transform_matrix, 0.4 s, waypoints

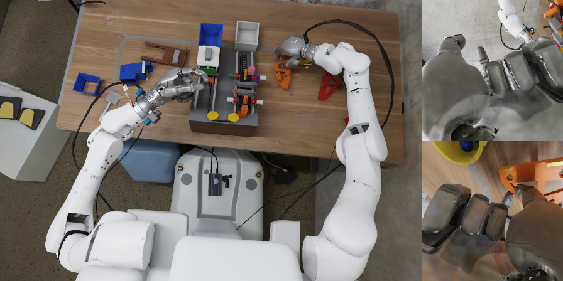R 668 -207 41, 5 -8 -100, -91 -42 -1, 6, tips -55 -153 231, -53 -165 231, -29 -143 139, -8 -144 134, 11 -149 126. L 402 88 365, -22 -93 29, 81 -34 -48, 24, tips -63 150 220, -62 182 221, -33 153 124, -12 156 120, 8 161 112. Camera 107 43 1037, 20 2 -98, 8 -100 0
right matrix: 0.415 -0.908 0.049 0.668 -0.905 -0.418 -0.077 -0.207 0.091 -0.013 -0.996 0.041; gripper: 0.006; thumb: -0.055 -0.153 0.231; index: -0.053 -0.165 0.231; middle: -0.029 -0.143 0.139; ring: -0.008 -0.144 0.134; little: 0.011 -0.149 0.126
left matrix: -0.541 0.810 -0.225 0.402 -0.126 -0.342 -0.931 0.088 -0.832 -0.476 0.287 0.365; gripper: 0.024; thumb: -0.063 0.150 0.220; index: -0.062 0.182 0.221; middle: -0.033 0.153 0.124; ring: -0.012 0.156 0.120; little: 0.008 0.161 0.112

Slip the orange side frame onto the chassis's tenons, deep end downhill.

right matrix: 0.428 -0.901 -0.065 0.635 -0.900 -0.432 0.060 -0.170 -0.082 0.032 -0.996 0.133; gripper: 0.000; thumb: -0.055 -0.152 0.232
left matrix: -0.156 0.930 -0.332 0.381 0.113 -0.317 -0.942 0.079 -0.981 -0.184 -0.055 0.394; gripper: 0.026
